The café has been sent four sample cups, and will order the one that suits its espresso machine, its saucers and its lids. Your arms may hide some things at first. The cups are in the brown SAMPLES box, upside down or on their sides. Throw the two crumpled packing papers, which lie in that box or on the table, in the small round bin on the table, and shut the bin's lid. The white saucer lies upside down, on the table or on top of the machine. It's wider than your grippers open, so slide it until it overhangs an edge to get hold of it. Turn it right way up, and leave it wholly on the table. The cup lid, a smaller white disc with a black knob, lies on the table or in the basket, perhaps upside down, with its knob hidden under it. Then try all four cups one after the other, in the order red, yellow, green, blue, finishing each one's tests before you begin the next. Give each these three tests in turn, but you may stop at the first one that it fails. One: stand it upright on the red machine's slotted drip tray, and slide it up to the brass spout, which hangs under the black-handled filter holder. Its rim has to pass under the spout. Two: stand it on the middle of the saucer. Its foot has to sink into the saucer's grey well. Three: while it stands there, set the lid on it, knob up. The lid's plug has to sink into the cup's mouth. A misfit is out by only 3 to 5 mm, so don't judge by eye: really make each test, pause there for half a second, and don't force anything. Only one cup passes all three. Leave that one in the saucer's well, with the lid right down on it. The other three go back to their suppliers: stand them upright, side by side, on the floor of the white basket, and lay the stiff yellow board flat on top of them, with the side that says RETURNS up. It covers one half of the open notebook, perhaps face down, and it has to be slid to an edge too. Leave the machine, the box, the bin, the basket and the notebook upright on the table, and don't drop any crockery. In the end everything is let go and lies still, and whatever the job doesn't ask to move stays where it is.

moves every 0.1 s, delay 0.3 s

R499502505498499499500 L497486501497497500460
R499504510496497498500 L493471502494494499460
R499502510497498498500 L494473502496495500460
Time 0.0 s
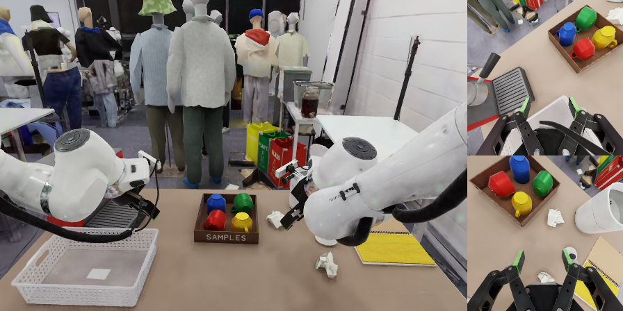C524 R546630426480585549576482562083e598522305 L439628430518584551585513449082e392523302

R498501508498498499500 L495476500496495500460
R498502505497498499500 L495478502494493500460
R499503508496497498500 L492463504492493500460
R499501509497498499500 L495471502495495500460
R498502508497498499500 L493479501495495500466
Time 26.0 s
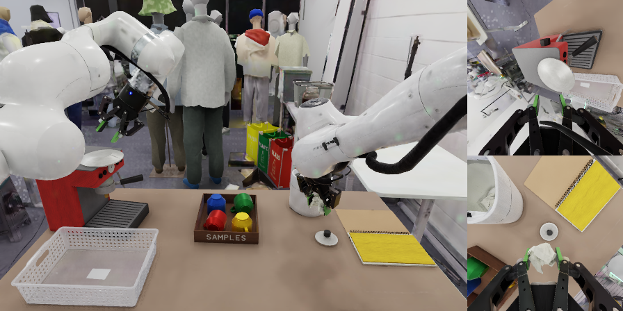C524 R568628440521597516561500421056e593524325 L407579455439576478579556476044e415545361

R501488529503501496490 L514497498502502513500
R501488526503501497490 L512497498502502512500
R501490525502501496490 L516501498502502512500
R500489528502501496490 L511501499503502513500
R500488526502502497490 L510500499503502511500
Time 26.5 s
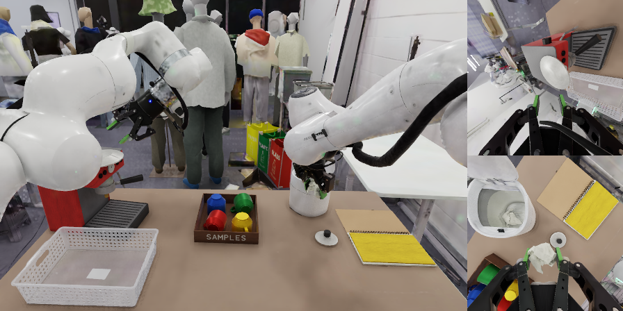C524 R568622453526594520560500420056e589526332 L415578454422561482563573475044e422549361

R500490527502502497490 L512505497504503512500
R501489529503501496490 L506506499505503512500
R501489525503501496490 L503507500504504510500
R501492527502501496490 L505510499505504511500
R502491530503501496490 L503509500507505513500
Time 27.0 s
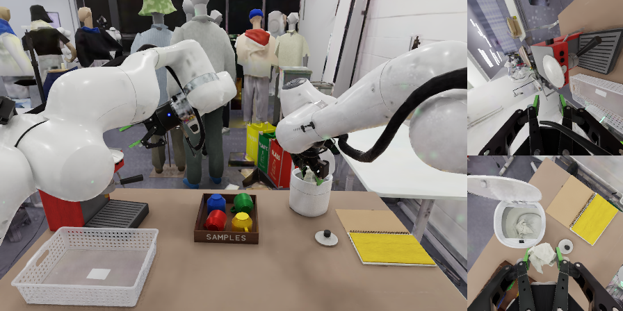C524 R568617464531593522559500419055e586529340 L422579453412546488547585477044e429550359

R503493525502501497490 L502509500504504510500
R504504519501501498490 L502513500505505510500
R507512516501500498490 L499511502508505511500
R506510514 L499511501506504509500
R505512511 L501513499505504508500
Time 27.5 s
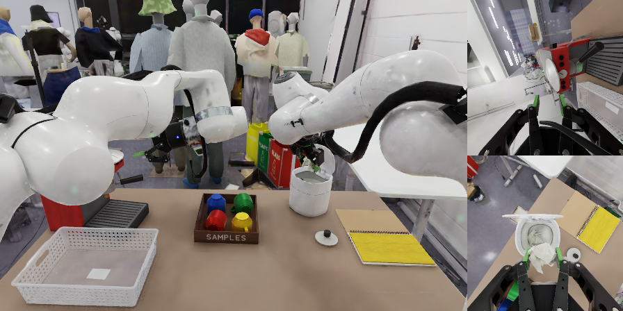C524 R568613479537589525557500418055e581535349 L425585453403525500525595483044e432549355

R504510506 L498508502506504506500
R506512508 L497512501506505508500
R504510507 L499509499504503505500
R503507505 L499503501502502503500
R502505503 L498501502502501502500
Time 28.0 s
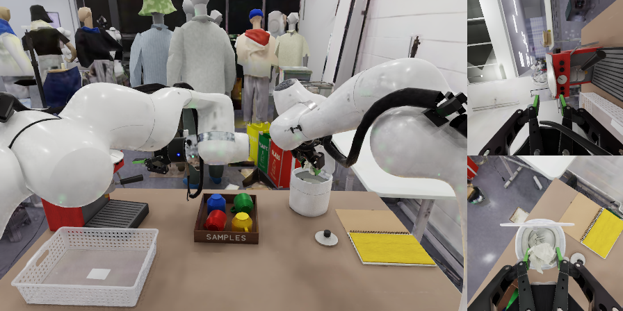C524 R571618483538589526557499418055e580538353 L425591453401510510509599493044e433548353

R503508503 L498503501502501503500
R503509503 L499504501502501503500
R503507503 L500503501502501503500
R503506503 L499503501502501503500
R502505503 L499503501
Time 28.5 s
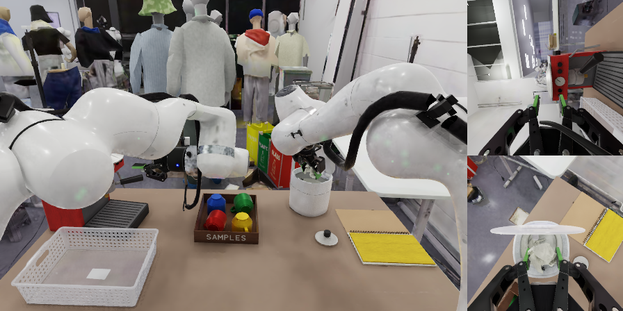C524 R573623485538589526557499418055e580539355 L425594453401503514503600497044e433548352

R501503502501501499514
R501501502501501499514 L499499502
R501500501501500499514 L499498501
R501500501501500500508
hold
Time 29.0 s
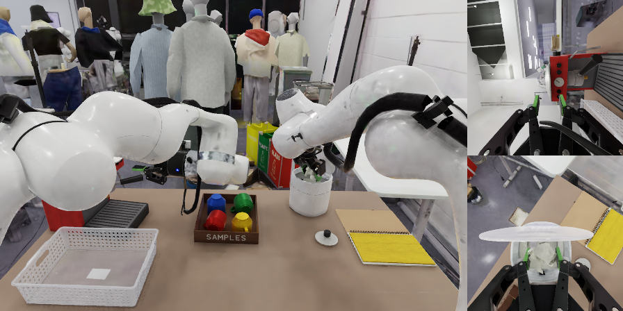C524 R573625485538589526557499418058e580540356 L425596453401500516500600499044e434548352

hold
hold
hold
hold
hold
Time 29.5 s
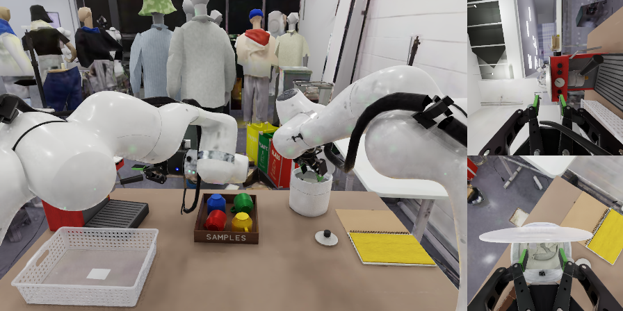C524 R574625486538589526557500418069e580539356 L425595453401500516500600499044e434548352

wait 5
R494487496 L496501501
R488474492 L491501502
R487463490499500500460 L489501503
R491464492498500501460 L490501502
R494468496498500502460 L492500502
R496480498498500501460 L495500501
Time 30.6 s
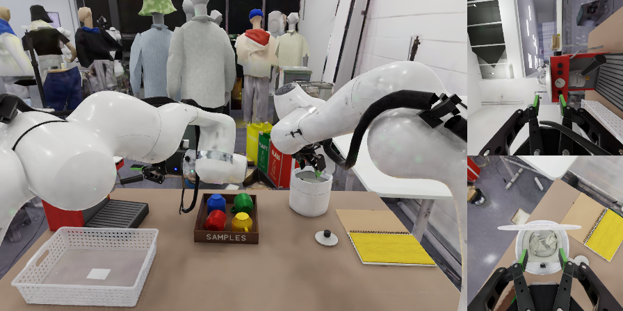C524 R571618484538588527557501418068e580538354 L423595454401500515499600499044e434548352

R498478499497500502460 L494500502
R502473502497500504462 L493500502
R503463503496500505471 L491500502
R502475501497500503480 L493500501
R508487508498500502489 L494500501
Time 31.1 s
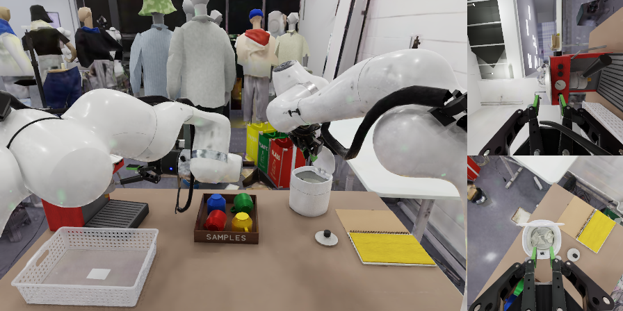C524 R569603482536590525557500418025e581536352 L420595454401500515500600499044e432547352

R519492517498499502500 L494500502
R527486520498499503500 L492500502
R525493518 L491500502
R519505516 L493500501
R518512516 L494500502
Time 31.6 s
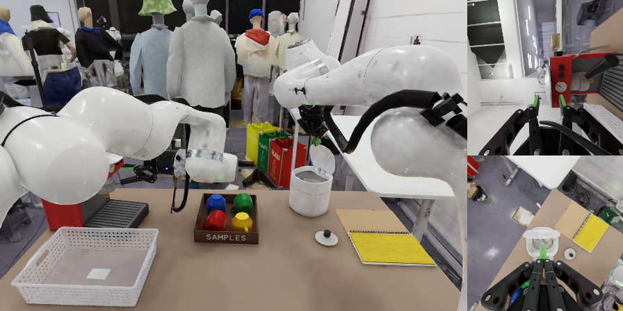C524 R575592487532592522557500418000e582539356 L416596455401500515500600499044e431546352

R516508514 L495500502
R507502506 L497500501
R501506502 L497500500
R498511501 L496500501
R500513501 L496500501
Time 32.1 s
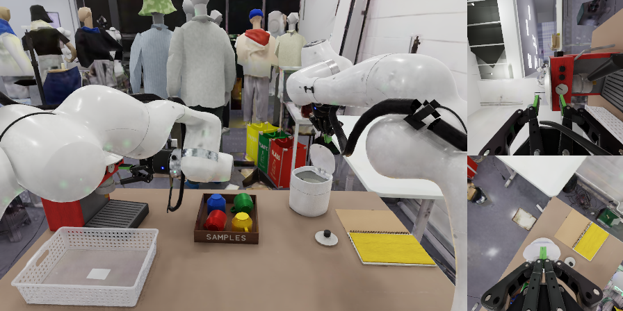C524 R586594494531593521557500418000e584543362 L414596455401500515500600499044e430545352

R500510501 L496500501
R500507500 L497499501
R500507500 L497499501
R500507500 L497500501
R500507501 L497500501
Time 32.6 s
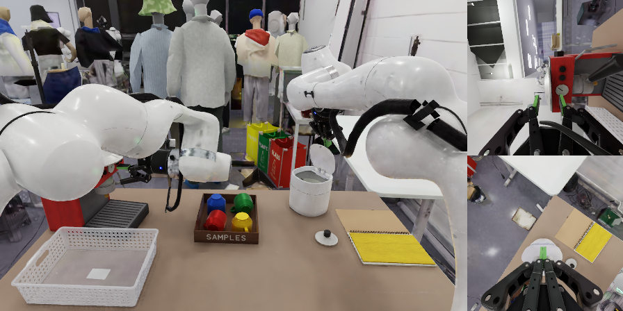C524 R586598494531593521557500418000e584543362 L412596455401500515500600499044e429545352

R500504500 L498500501
L498500501501501500460
L499500500501501500460
L499500500500501500460
L500500500500501500468
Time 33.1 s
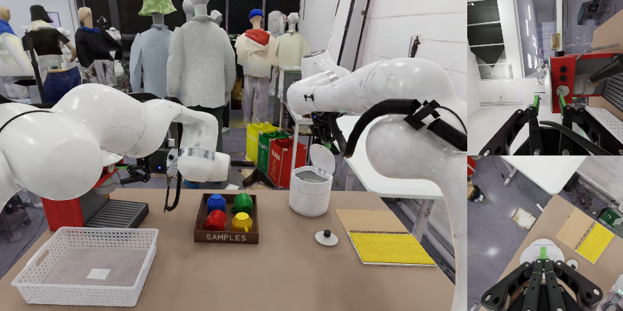C524 R586601494530593521557500418000e584543362 L411596456401500515500600499043e429544352

L500500501500501500477
L500500500500500500486
L500501500500500500488
L500501500500500500488
L500501500500500500488
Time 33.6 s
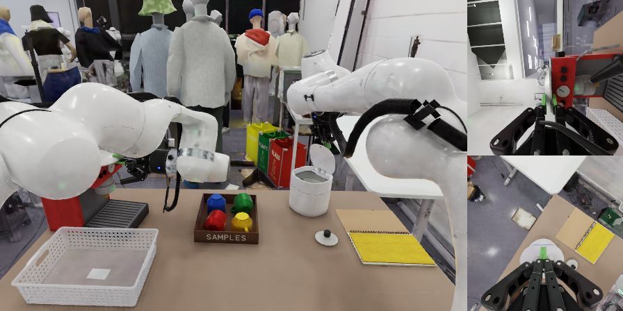C524 R586601494530593521557500418000e584543362 L411595456401499516499600500012e428544351

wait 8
R498501498 L500486500
R495501497 L500471500
R496501497 L500472500
R496501498 L512477498500500500491
R498501498 L525482496500500501493
R496501497 L531478495500500501493
R496501497 L532485494496501500495
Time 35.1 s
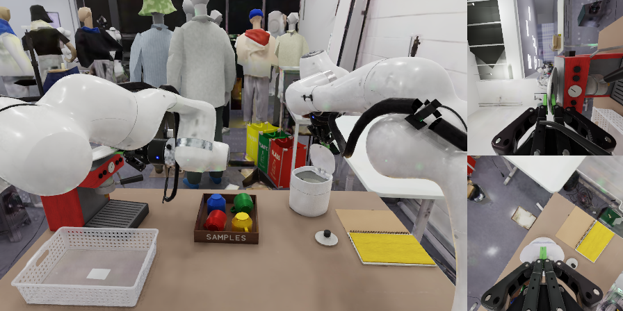C524 R584601493530593521557500418000e584543361 L411587456401501516501600500007e427542349

R496501497 L530494495492501501495
R496502498 L531500495492501502495
R495502497 L528499495489502502495
R494502496 L522499496484503501495
R494502496 L520499497482504501495
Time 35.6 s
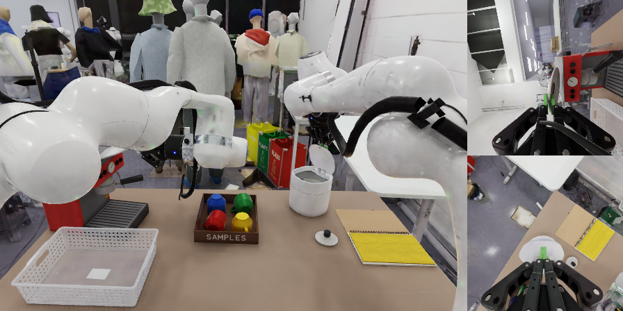C524 R582602492530593521557500418000e584542360 L426584454402502518500600492006e431544349

R494502496 L522499496482504501495
R494503496 L523501496482504502495
R493504495 L522500496481504502495
R493504495 L522500497481504502495
R494503495 L523500496482505502495
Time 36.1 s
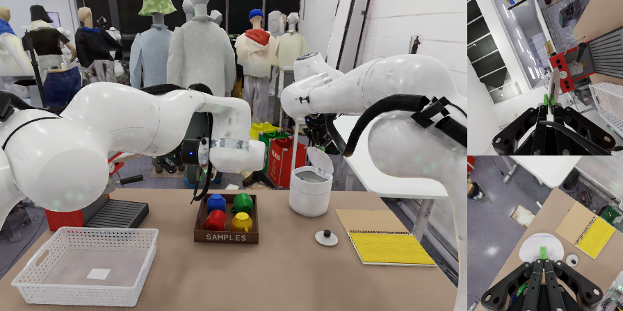C524 R579603490530593521557500418000e583541358 L438587452403507523497593462006e435546348

R494503496 L523500496483505503495
R494504496 L522502495482505503495
R494505497 L520502494482505503495
R495506497 L518501492483505503495
R495505496 L517502490483506503495
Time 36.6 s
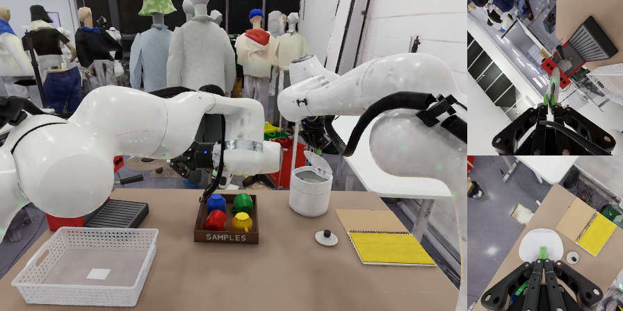C524 R576604487530593521557500418000e582539356 L449590450405512528491576436006e437548348

R494505496 L517503489482506503495
R494505496 L515503488482506503495
R495506497 L514503488483507503495
R496506497 L514504486483507504495
R496506497 L513504485483507504495
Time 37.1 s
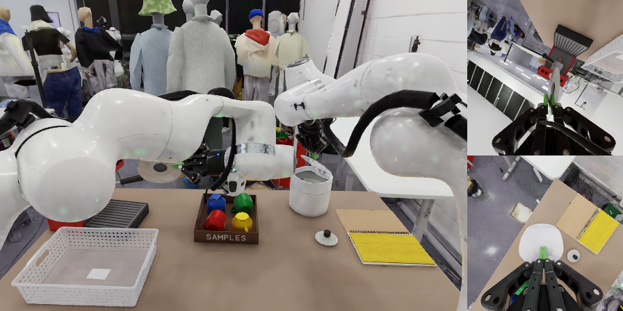C524 R573607485530593521557500418000e582538355 L459595445408520533479547414006e439548347

R496505498 L512505484483507504495
R497506498 L511505483483508504495
R497506498 L510504483483508504495
R497506498 L511505483484508504495
R496505498 L511505484484508504495
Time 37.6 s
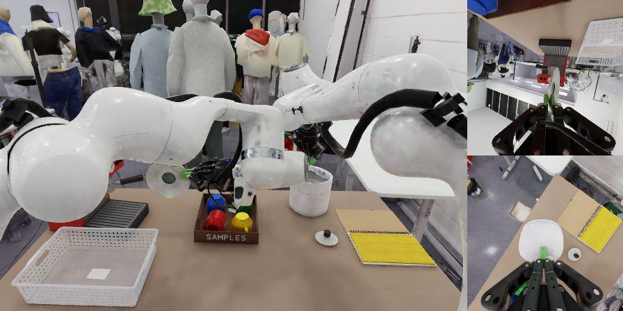C524 R570610483530593521557500418000e581538354 L466601438411526537466516407006e439547344

R497505498 L511506483484508505495
R498505499 L511505483484509505495
R499505499 L511505484484509505495
R499505499 L510505484484509505495
R498505499 L510505484484509505495
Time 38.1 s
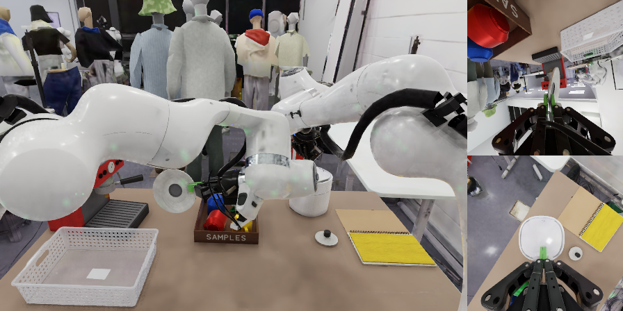C524 R569613482530593521557500418000e581538354 L473606429415533541453484413006e438544341

R498504499 L511506484484509505495
R498504500 L511505484484509505495
R499504500 L511505484484510505495
R499504500 L511506484485510505495
R499504500 L510506484485510505495
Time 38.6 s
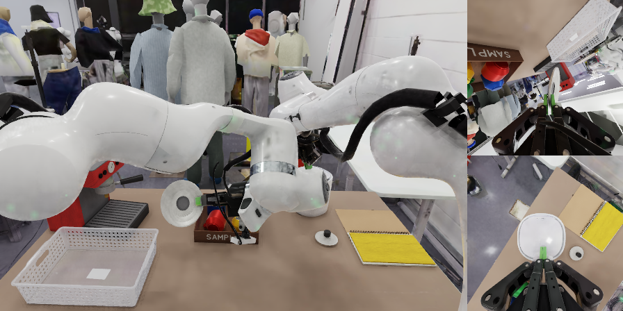C524 R568615482530593521557500418000e581538354 L479612421419539543442455432006e438543339

R499503500 L511506485485510505495
R499503500 L511506485485511505495
R499503500 L510506485485511506495
R499504500 L510507485485511506495
R499503501 L510507486486511505495
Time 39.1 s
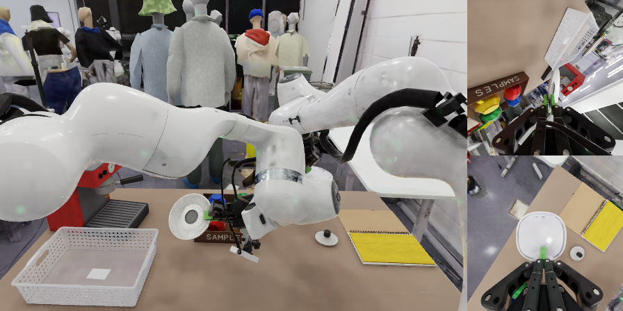C524 R567617481530593521557500418000e581538354 L485618412423546545437434460006e438542337

R499503501 L509509489486511505495
R499503501 L506511491486511506495
R499504501 L503514496485511506495
R500504501 L501516499486511505495
R500502501 L499509501492507503495
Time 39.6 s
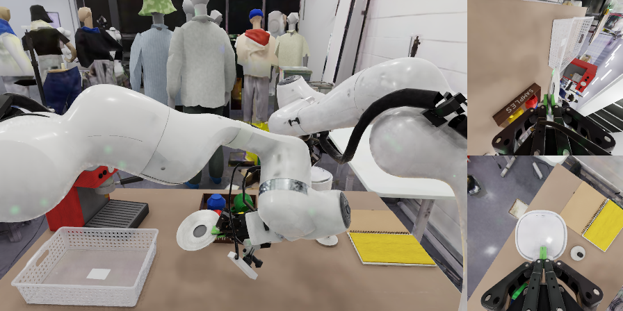C524 R567619481530593521557500418000e580538354 L491625405428552546439421493006e438541336

R500502501 L499506501495506503495
R500502501 L500505500494507504495
R500502501 L500507501494507503495
R499502501 L499505503495505503495
L500501503497503502495
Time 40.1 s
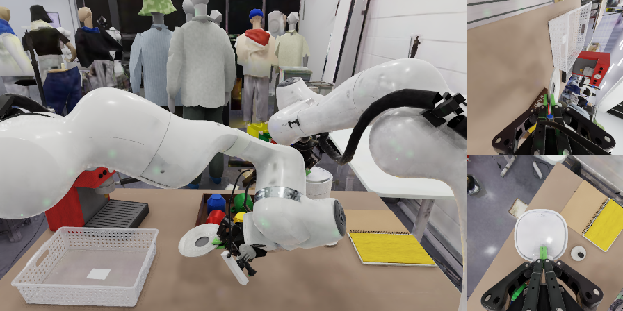C524 R567620481530593521557500418000e580538354 L491632403431556546445419517006e437542338

L500500501498503502495
R500502501 L500502501497504502495
R500502501 L499503502496505502495
R500502500 L499503502496505502495
L500500502498503502495
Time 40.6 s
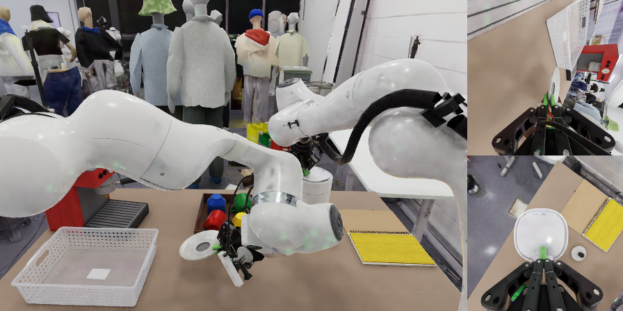C524 R566620481530593521557500418000e580538354 L491636403433558546449419528006e437542338

L499496501
L500495502
L500495502
L500495502
L500495502
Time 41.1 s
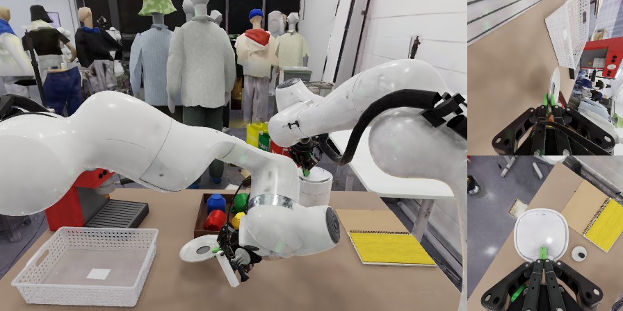C524 R567620481530593521557500418000e580538354 L491639403434560546451420534006e436542339

L500496501
L500498500
hold
hold
hold
hold
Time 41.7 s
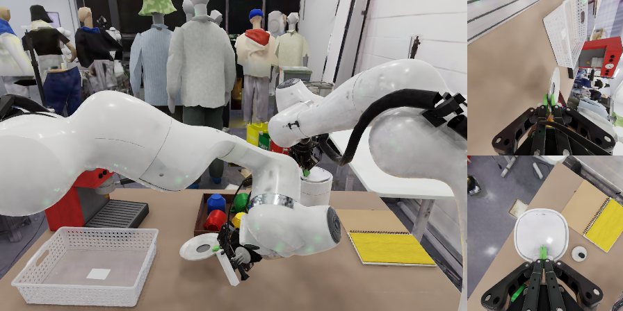C524 R567620481530593521557500418000e580538354 L491638404434559546452419534006e437542339

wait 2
R495488496 L500503500
R491474493 L500506500
R492475494 L500506500
R498482489498493500540 L501507501
R501493484496486500540 L501507501
R503498480495482502540 L501509500
R505502479495481502533 L501509500
R508512483495481502524 L501508500
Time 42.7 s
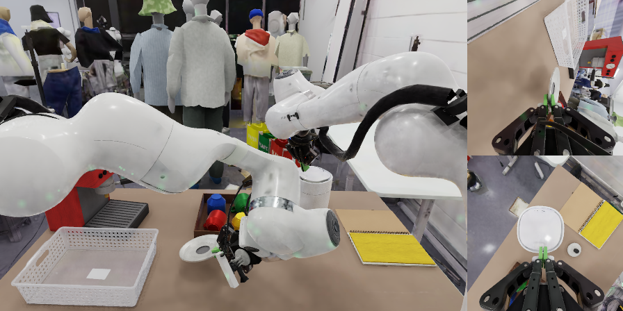C524 R564614477529593521563498422008e581535350 L491640404434559546452419534006e437542339

R507514484495481502516 L501508501
R505510482495481502507 L501508500
R506508482495481502500 L501507500
R507510482495482502500 L501505500
R507511483495482502500 L501505501
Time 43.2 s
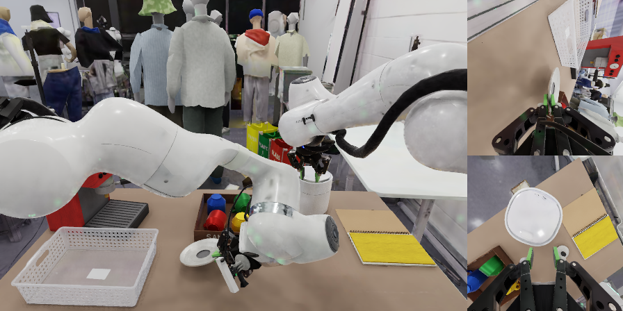C524 R567619467520596520585493449045e586530342 L491643404434559546452419534006e438544340

R506510483495481502500 L500506501
R505510482495481502500 L500507500
R506509483495481502500 L501506500
R507509483496481502500 L501506500
R507510483496481502500 L501505500
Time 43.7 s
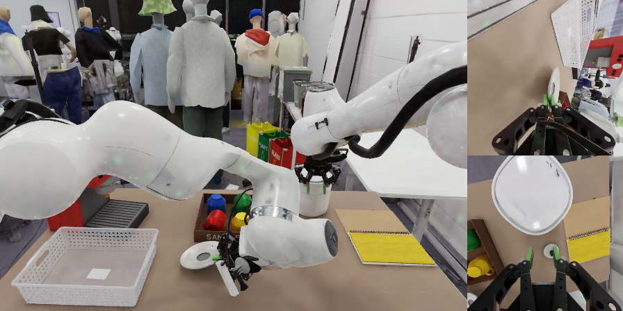C524 R570625457511598516598492481045e590527336 L491646404434559546452419534006e439544340

R506510482495481502500 L501504500
R506510483495481502500 L501504500
R506508485495483502500 L501504500
R504504490497489502500 L501503500
R503502493498491501500 L501503501
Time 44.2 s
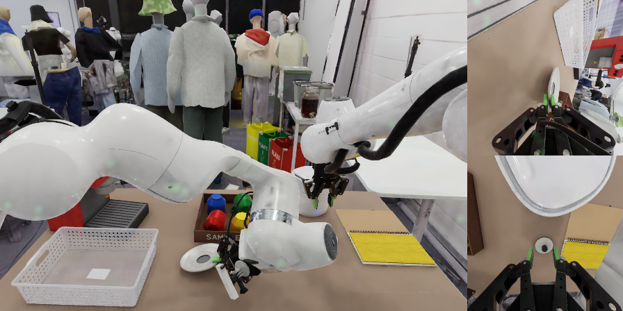C524 R573632448505599509598494517045e593525332 L491648404434559546452419534006e439545341

R503502493498490501500 L501502501
R504504491497491501500 L501503500
R503502494498493501500 L501503500
R501499497499495501500 L501502500
R501499497499495501500 L501502500
